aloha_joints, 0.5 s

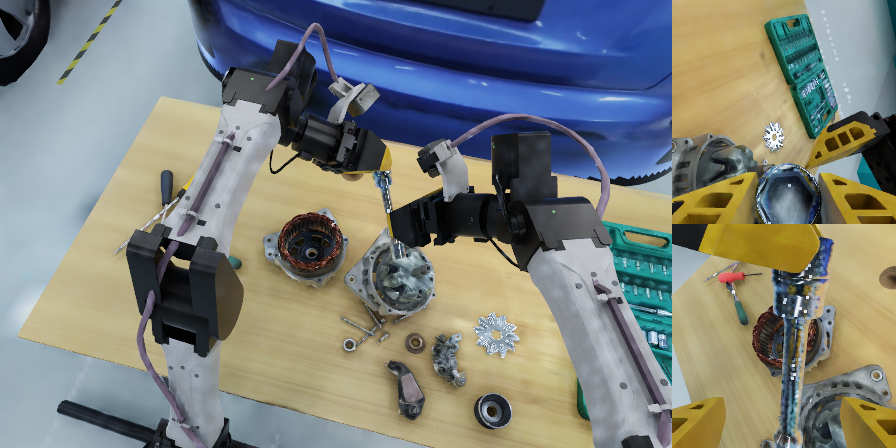R joints 20 104 97 -47 -40 -11, 390 23 257, 21 76 -61, 75 -53 -40, 57. L joints -1 122 123 -73 60 5, 451 80 274, 15 -86 -48, -36 -50 78, 29. Camera 47 37 824, 46 12 -88, 26 -97 0
[-0.018, 2.129, 2.153, -1.272, 1.042, 0.086, 0.31, 0.340, 1.810, 1.688, -0.816, -0.700, -0.189, 0.61]

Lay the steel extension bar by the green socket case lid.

[-0.019, 2.116, 2.164, -1.278, 1.052, 0.081, 0.00, 0.365, 1.832, 1.641, -0.738, -0.703, -0.127, 0.59]
